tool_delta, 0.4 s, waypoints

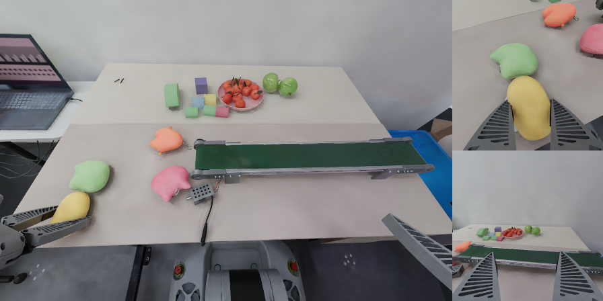R 315 258 62, -19 28 94, 98 1 20, 119. L -377 463 98, 18 85 49, 94 0 -33, 73. Camera 488, 3 84 55, 100 -3 0

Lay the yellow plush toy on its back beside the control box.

R506474512520509497499 L530515462491503494460
